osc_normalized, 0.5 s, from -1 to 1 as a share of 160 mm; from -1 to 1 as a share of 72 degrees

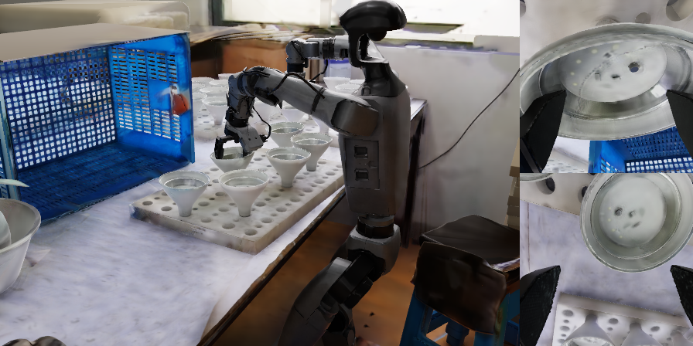R 304 -271 193, -1 -1 -100, 99 17 -1, 81. L 360 24 115, 26 -12 -96, 46 89 2, 78. Camera -302 1205 590, 41 -84 -36, -90 -44 0

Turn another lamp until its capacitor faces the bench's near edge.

[0.000, 0.000, 0.000, 0.000, 0.000, 0.000, -1.00, 0.000, 0.010, -0.001, 0.011, 0.003, 0.472, -0.99]
